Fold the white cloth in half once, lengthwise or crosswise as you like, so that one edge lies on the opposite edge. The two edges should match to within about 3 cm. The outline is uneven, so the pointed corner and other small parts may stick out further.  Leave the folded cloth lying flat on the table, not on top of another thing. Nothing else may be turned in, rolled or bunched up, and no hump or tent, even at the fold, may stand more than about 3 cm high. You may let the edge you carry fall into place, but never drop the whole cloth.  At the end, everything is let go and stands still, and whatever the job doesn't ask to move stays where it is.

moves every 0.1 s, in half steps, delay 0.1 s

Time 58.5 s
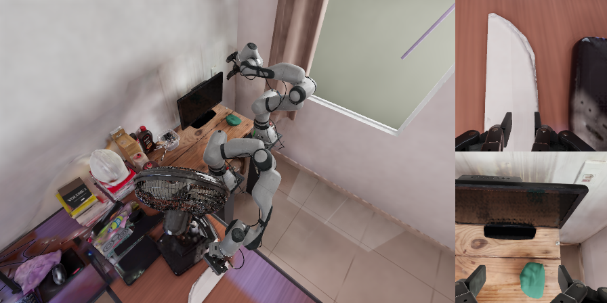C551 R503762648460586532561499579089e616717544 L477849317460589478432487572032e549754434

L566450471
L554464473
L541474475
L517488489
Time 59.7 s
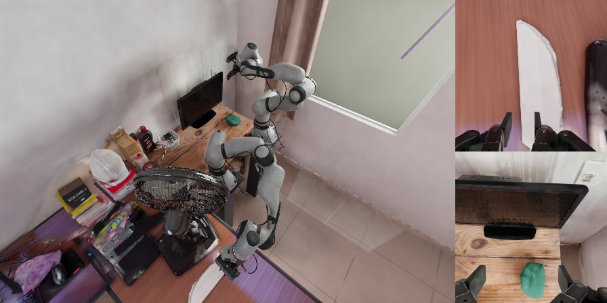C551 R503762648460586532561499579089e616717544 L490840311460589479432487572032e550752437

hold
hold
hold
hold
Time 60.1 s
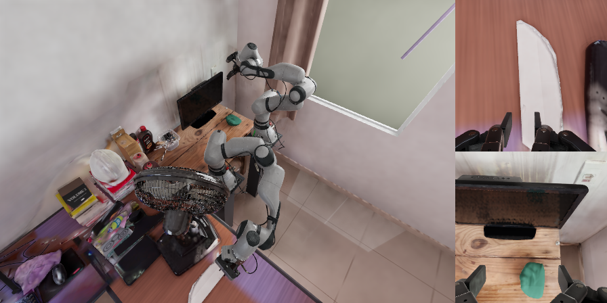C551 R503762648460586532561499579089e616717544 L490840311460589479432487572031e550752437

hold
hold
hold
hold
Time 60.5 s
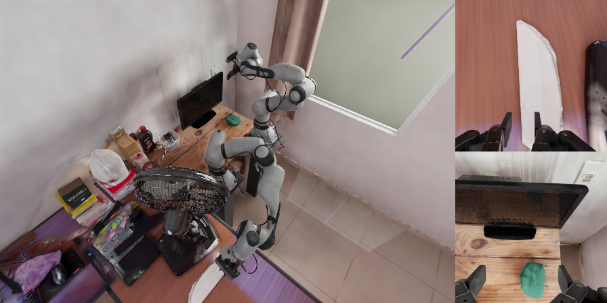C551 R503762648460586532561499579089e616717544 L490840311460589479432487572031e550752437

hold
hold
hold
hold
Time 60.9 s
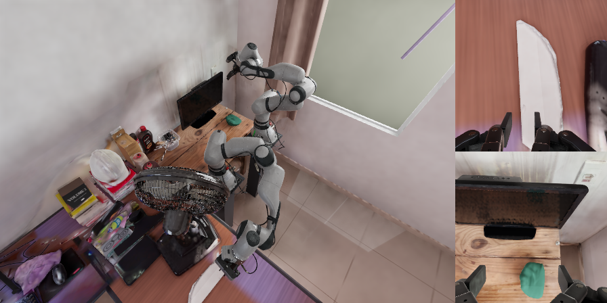C551 R503762648460586532561499579089e616717544 L490840311460589479432487572031e550752437

done
